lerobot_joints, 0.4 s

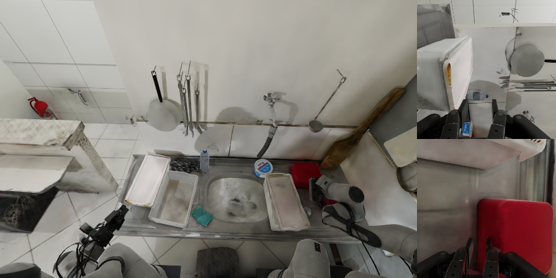R joints 73 -57 -120 -131 -86 164 -74, 500 -586 58, 52 7 -85, 85 -2 52, 24. L joints -32 -27 121 -162 -60 108 77, 286 470 191, 91 -42 1, -2 -2 100, 40. Camera -75 52 1162, 65 1 -76, 2 -100 1
{"right_j1.pos": 72.6, "right_j2.pos": -57.4, "right_j3.pos": -120.5, "right_j4.pos": -130.9, "right_j5.pos": -86.4, "right_j6.pos": 164.3, "right_j7.pos": -74.3, "right_grip.pos": 27, "left_j1.pos": -31.6, "left_j2.pos": -26.8, "left_j3.pos": 121.2, "left_j4.pos": -162.4, "left_j5.pos": -59.9, "left_j6.pos": 108.2, "left_j7.pos": 77.0, "left_grip.pos": 45}

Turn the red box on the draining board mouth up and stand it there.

{"right_j1.pos": 72.5, "right_j2.pos": -57.8, "right_j3.pos": -120.4, "right_j4.pos": -130.6, "right_j5.pos": -86.5, "right_j6.pos": 164.1, "right_j7.pos": -74.6, "right_grip.pos": 26, "left_j1.pos": -30.5, "left_j2.pos": -25.2, "left_j3.pos": 120.3, "left_j4.pos": -162.5, "left_j5.pos": -61.0, "left_j6.pos": 106.6, "left_j7.pos": 75.6, "left_grip.pos": 45}
